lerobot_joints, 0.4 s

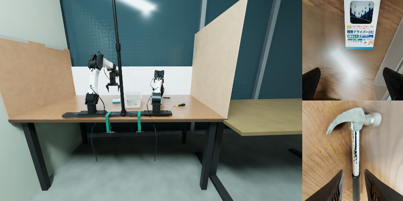R joints -8 152 139 -59 4 -79, 570 -347 35, 29 -12 -95, 89 -33 31, 32. L joints -14 108 91 -71 -1 -26, 351 176 134, 3 2 -100, 24 -97 -1, 91. Camera -893 -193 369, 97 -2 -26, -2 -100 0
{"right_j1.pos": -7.6, "right_j2.pos": 152.3, "right_j3.pos": 138.8, "right_j4.pos": -59.3, "right_j5.pos": 4.5, "right_j6.pos": -78.9, "right_grip.pos": 34, "left_j1.pos": -13.8, "left_j2.pos": 108.4, "left_j3.pos": 90.6, "left_j4.pos": -71.3, "left_j5.pos": -1.3, "left_j6.pos": -26.1, "left_grip.pos": 99}

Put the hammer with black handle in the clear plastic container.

{"right_j1.pos": -7.6, "right_j2.pos": 155.1, "right_j3.pos": 140.9, "right_j4.pos": -58.1, "right_j5.pos": 4.3, "right_j6.pos": -79.9, "right_grip.pos": 34, "left_j1.pos": -13.8, "left_j2.pos": 102.7, "left_j3.pos": 86.8, "left_j4.pos": -71.4, "left_j5.pos": -1.3, "left_j6.pos": -26.1, "left_grip.pos": 100}
